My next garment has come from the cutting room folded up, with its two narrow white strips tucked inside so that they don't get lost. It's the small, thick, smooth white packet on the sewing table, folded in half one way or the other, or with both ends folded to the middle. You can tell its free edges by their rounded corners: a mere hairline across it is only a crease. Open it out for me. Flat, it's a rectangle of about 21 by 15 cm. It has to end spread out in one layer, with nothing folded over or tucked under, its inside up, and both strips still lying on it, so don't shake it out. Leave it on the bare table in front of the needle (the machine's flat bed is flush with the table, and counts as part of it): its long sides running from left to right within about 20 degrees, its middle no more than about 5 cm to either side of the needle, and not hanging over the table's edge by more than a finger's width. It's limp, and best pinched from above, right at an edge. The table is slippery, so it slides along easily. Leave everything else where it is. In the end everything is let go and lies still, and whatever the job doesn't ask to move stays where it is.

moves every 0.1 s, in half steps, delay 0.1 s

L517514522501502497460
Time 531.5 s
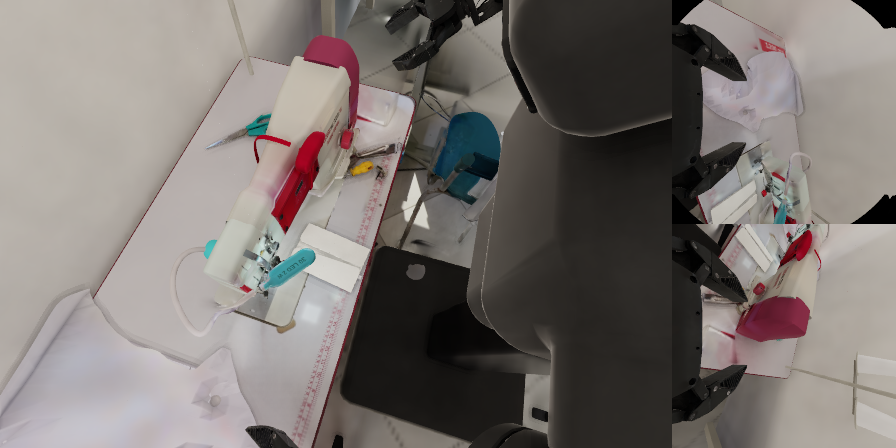C567 R524627406420560493494503600108e631590345 L461627222431559542553501585108e589588195

L531528544505504496460
L542536557506506493460e523450483
L528526536504504494460e511452466
L533528537502506493460
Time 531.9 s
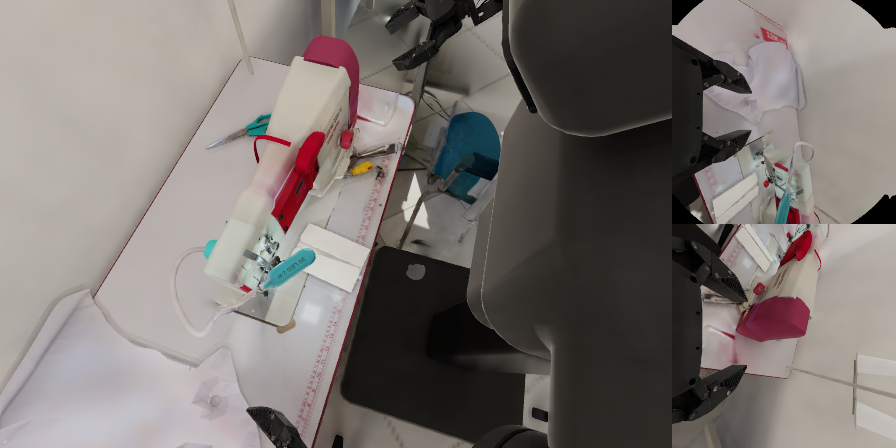C567 R524627406420560493494503600108e631590345 L466631229433559545555498584067e592583194

L534532545502506495460
L541536559506506493472e502462471
L529524538505504496486e494462460
L534526539504506494500
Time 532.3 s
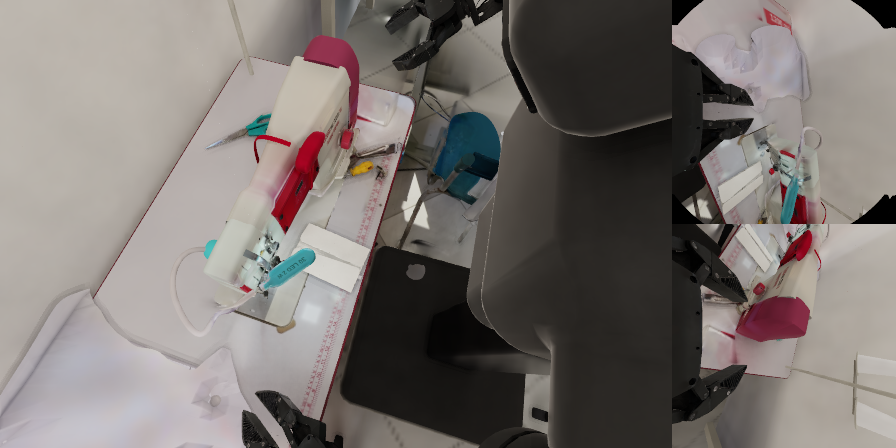C567 R524627406420560493494503600108e631590345 L472636238436560548557495582025e592577190

L534532547504506494500
L539536560506506493500e482486468
L525522540504504494500e478484463
L530524540504506492500
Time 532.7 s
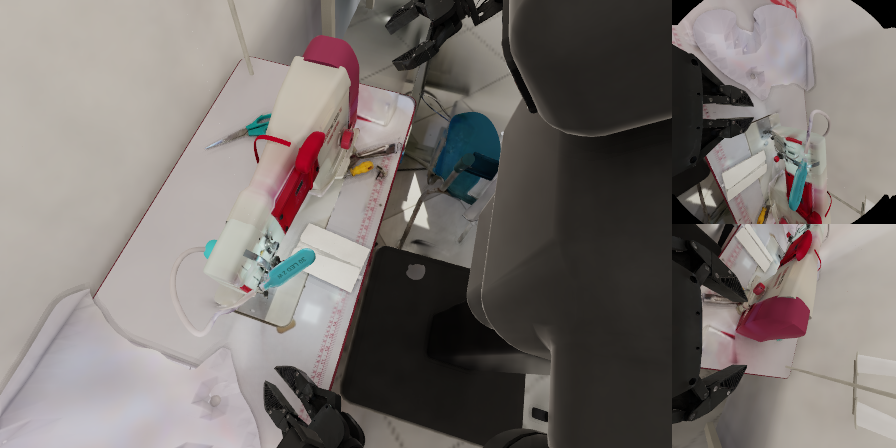C567 R524627406420560493494503600108e631590345 L477641246439560551559492580023e591573185

L531528548502506495500
L536532563506506493500
L524518542505504496500
L522518541505504496500e482510485
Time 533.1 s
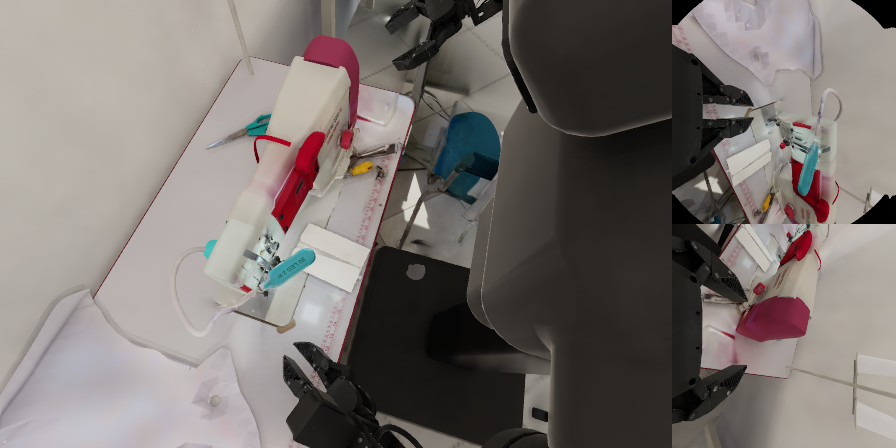C567 R524627406420560493494503600108e631590345 L483647256444562555562487577023e588575182

L526524552503504497500e478518487
L533528567504506494500
L523516545505504496500
L519516544505506496500
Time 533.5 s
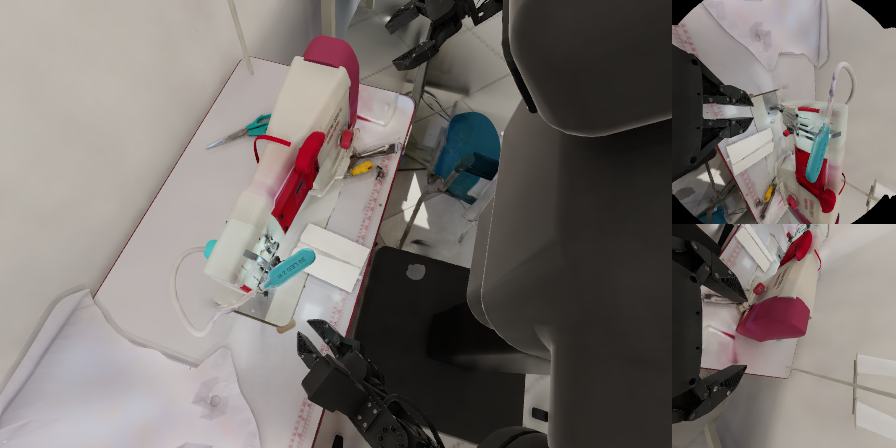C567 R524627406420560493494503600108e631590345 L488651264447562558564484575023e585578181

L522522554505506496500
L527524567505506496500
L519516544503504497500
L515512546505504496500
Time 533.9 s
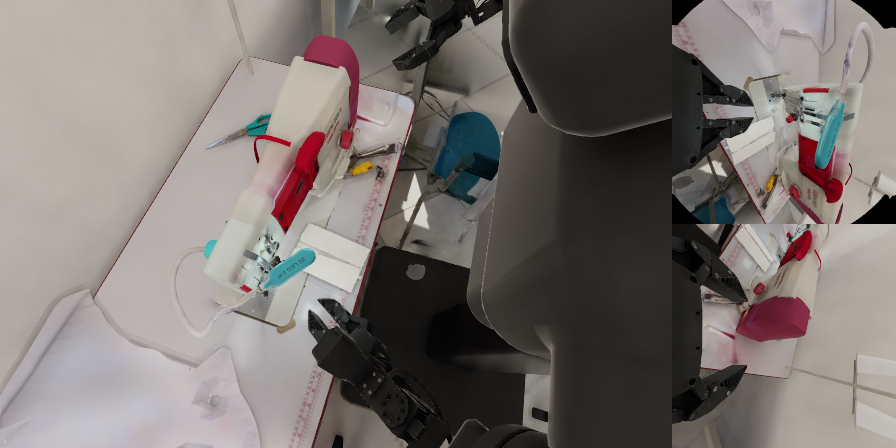C567 R524627406420560493494503600108e631590345 L492655275451561562566480572023e582584183

L517516558504504494500
L520518565504504494500
L511510547
L508508540
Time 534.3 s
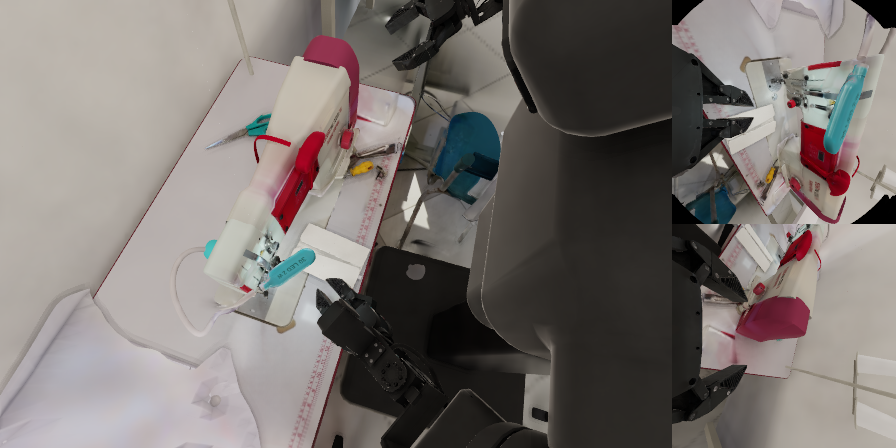C567 R524627406420560493494503600108e631590345 L495658285454561564567477570023e580590186

L508508538
L508506538
L505504530
L505504524
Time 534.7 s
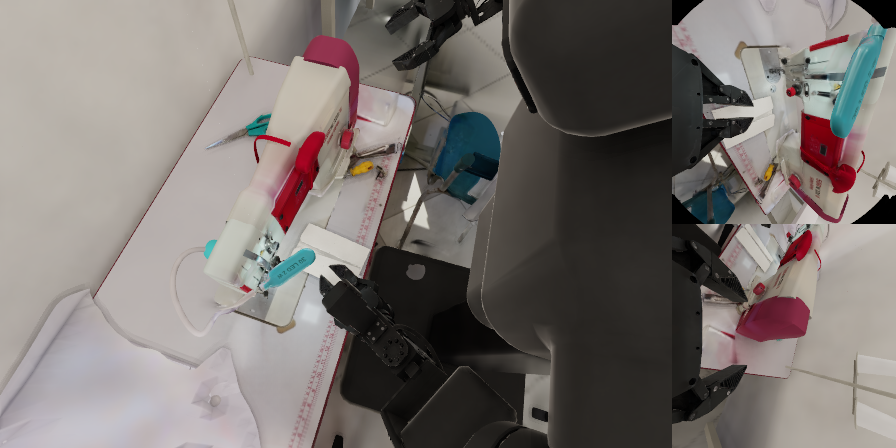C567 R524627406420560493494503600108e631590345 L497659292455561565568476570023e579594190

L505502519e487512500
L504502516e484510497
L503502514
L502504512
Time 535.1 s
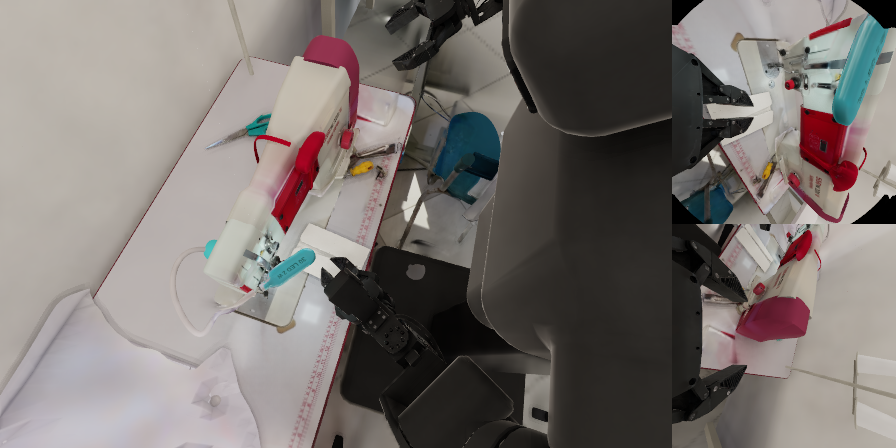C567 R524627406420560493494503600108e631590345 L497660296454561565567476570023e578597191

L503504509
L502502510
L502502510
L500502506
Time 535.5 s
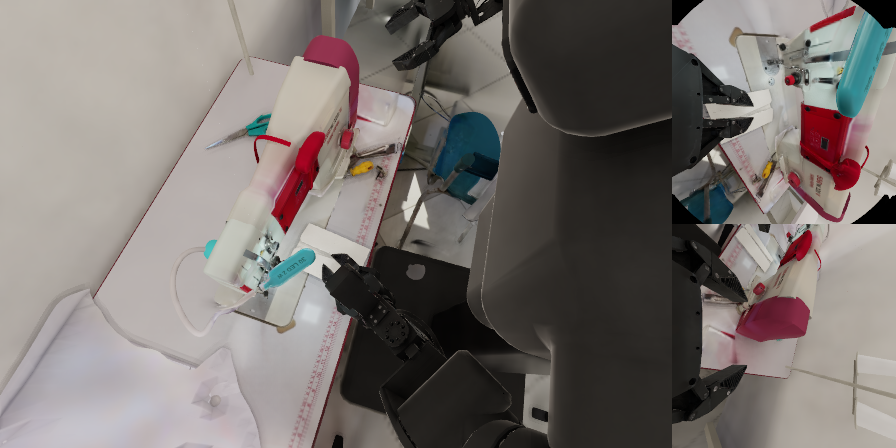C567 R524627406420560493494503600108e631590345 L498660298455561565568476570023e577598192

Le491502493
Le491502493
hold
hold
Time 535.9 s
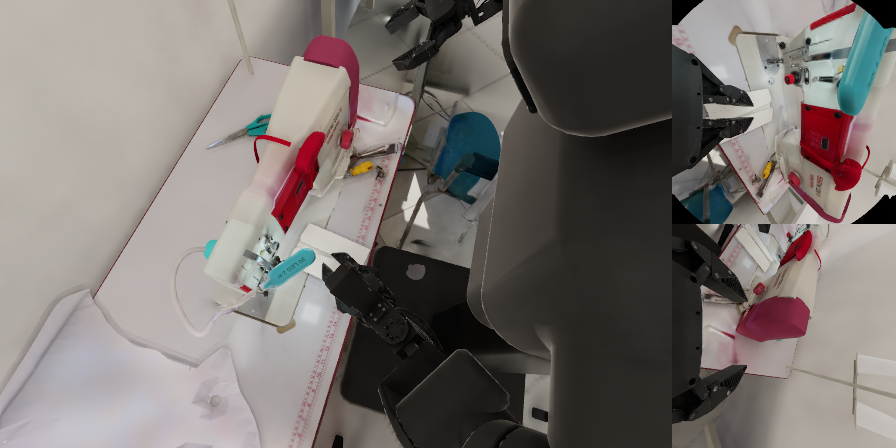C567 R524627406420560493494503600108e631590345 L498661298455561565567476570023e576598192

hold
L498514507
L499526513
L497528514
L499522513
